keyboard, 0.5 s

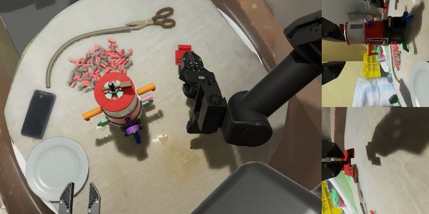R 76 922 353, -14 58 80, -98 -18 -3, 8. L -181 792 -12, -1 15 99, -100 -3 -1, 40. Camera 1005, 0 98 22, 100 0 0

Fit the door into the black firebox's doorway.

R> a9 r8 s59 i4 q5 j4 x8
